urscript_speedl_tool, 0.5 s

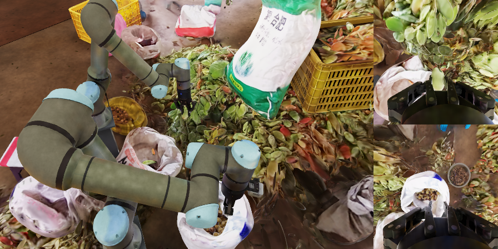R 149 836 325, -4 99 -10, -22 -10 -97, 35. L 6 1021 943, 9 96 -28, 91 -19 -36, 35. Camera 1368, 1 76 65, 100 -1 0

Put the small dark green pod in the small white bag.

speedl(in_tool([0.000, 0.000, 0.000, 0.00, 0.00, 0.00]), a=5) # right
rq_move(156) # right
speedl(in_tool([-0.245, -0.231, 0.180, 0.29, -0.30, 0.98]), a=5) # left
rq_move(155) # left
